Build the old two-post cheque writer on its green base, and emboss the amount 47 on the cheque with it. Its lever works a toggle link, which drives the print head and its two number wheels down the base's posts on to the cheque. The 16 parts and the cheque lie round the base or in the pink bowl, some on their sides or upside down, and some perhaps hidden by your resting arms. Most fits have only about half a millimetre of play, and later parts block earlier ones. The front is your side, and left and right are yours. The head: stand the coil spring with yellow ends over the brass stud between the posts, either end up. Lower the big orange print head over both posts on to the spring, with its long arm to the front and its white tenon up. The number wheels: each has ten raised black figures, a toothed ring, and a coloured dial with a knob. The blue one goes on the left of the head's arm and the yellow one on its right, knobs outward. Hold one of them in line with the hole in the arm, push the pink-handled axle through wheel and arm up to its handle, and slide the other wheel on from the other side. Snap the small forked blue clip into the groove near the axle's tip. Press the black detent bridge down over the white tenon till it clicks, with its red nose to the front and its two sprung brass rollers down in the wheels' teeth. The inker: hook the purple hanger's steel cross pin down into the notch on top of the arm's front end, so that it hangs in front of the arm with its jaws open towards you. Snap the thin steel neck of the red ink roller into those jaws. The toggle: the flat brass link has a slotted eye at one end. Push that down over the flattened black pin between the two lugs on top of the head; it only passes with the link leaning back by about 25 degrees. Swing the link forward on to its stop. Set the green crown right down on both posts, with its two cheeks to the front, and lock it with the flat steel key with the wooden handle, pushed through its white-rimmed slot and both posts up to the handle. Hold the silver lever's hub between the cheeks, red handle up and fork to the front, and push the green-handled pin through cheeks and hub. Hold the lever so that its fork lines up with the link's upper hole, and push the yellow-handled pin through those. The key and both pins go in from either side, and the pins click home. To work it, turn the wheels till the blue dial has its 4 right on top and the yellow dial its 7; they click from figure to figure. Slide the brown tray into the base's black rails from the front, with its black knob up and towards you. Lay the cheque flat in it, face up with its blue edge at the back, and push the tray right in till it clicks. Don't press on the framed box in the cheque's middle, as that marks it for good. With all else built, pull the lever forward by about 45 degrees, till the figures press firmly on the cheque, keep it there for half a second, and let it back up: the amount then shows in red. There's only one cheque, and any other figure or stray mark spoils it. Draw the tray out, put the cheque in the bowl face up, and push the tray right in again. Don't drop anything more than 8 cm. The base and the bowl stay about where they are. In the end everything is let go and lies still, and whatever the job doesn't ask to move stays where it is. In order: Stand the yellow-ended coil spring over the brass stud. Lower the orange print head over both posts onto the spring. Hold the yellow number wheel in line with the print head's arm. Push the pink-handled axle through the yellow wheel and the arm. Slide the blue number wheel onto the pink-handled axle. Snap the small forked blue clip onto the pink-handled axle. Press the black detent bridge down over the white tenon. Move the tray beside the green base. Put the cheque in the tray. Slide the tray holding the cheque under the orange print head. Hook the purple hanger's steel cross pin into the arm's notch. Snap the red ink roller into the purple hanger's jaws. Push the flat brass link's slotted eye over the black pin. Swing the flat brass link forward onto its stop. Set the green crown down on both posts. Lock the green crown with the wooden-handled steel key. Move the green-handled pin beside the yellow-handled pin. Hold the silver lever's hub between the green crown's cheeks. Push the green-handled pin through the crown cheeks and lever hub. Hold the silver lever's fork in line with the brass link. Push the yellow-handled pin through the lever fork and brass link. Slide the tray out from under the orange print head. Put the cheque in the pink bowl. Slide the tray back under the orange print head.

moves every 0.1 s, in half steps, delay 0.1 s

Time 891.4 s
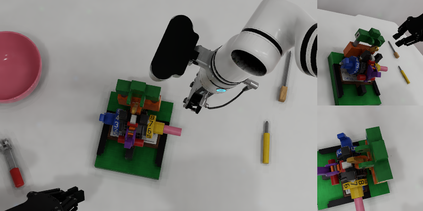C572 R521724331482598512541496591027e570608299 L474715286573553543568440458012e408622269

R550520503496536498500
R538514504498536498500
R528512503498536498500
R524510502498534498500
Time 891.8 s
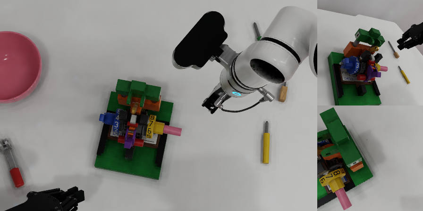C572 R531728332487598514565498576026e572608298 L474715286573553543568440458012e408622269

R520510500498534500500
R520510498498534500500
R522510498498536498500
R520510500500536498500
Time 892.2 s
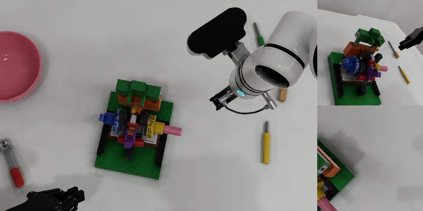C572 R537730332492598516583498555026e570606298 L474715286573553543568440458012e408622269

R520510498500534500500
R520510498500532500500
R522512498500534500500
R520512498500534500500
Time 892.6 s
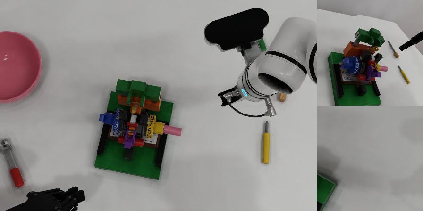C572 R542732333497598517595498530026e566606298 L474715286573553543568440458012e408622269

R528514499502536500500
R534516501502536500500
R546522498502532500500
R554526501502530500500
